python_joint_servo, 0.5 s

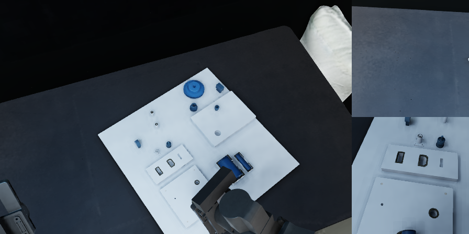R joints 31 64 21 3 6 4, 249 -116 29, 70 31 -64, 41 -91 1, 40. L joints 0 71 69 -41 0 -1, 330 250 208, 73 0 -69, 1 -100 2, 74. Camera 148 7 755, 42 -18 -89, -37 -93 1
right.servo_j([0.542, 1.122, 0.364, 0.055, 0.096, 0.070])
right.gripper.move(0.040)
left.servo_j([0.005, 1.246, 1.210, -0.721, 0.001, -0.016])
left.gripper.move(0.074)

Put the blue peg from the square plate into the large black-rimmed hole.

right.servo_j([0.543, 1.125, 0.363, 0.060, 0.096, 0.072])
right.gripper.move(0.000)
